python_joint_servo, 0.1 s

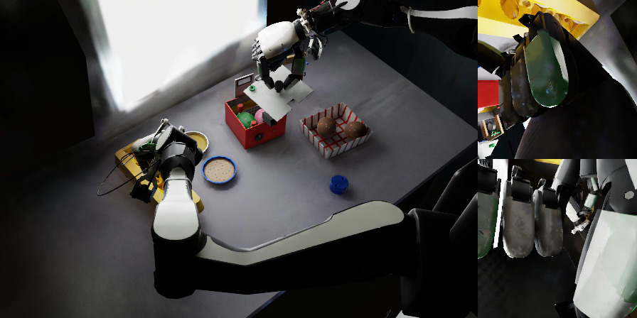R joints -2 -76 92 -122 40 58, 504 -45 190, -49 38 -78, -61 -79 -1, 19, tips 37 93 77, 40 48 81, 23 72 13, 39 70 2, 56 70 -11. L joints 22 -47 64 36 30 6, 442 273 110, -19 -51 -84, 94 14 -30, 0, tips 26 -86 71, 23 -58 74, 15 -74 14, 32 -74 2, 48 -75 -9. Camera -154 505 959, 52 -34 -78, -55 -84 0
right.servo_j([-0.035, -1.327, 1.602, -2.138, 0.696, 1.005])
right.gripper.move(0.019)
right.move_thumb(0.037, 0.093, 0.077)
right.move_index(0.040, 0.048, 0.081)
right.move_middle(0.023, 0.072, 0.013)
right.move_ring(0.039, 0.070, 0.002)
right.move_little(0.056, 0.070, -0.011)
left.servo_j([0.378, -0.824, 1.119, 0.636, 0.524, 0.097])
left.gripper.move(0.000)
left.move_thumb(0.026, -0.086, 0.071)
left.move_index(0.023, -0.058, 0.074)
left.move_middle(0.015, -0.074, 0.014)
left.move_ring(0.032, -0.074, 0.002)
left.move_little(0.048, -0.075, -0.009)

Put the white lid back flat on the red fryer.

right.servo_j([-0.121, -1.450, 1.811, -1.935, 0.617, 1.025])
right.gripper.move(0.000)
left.move_index(0.023, -0.059, 0.074)
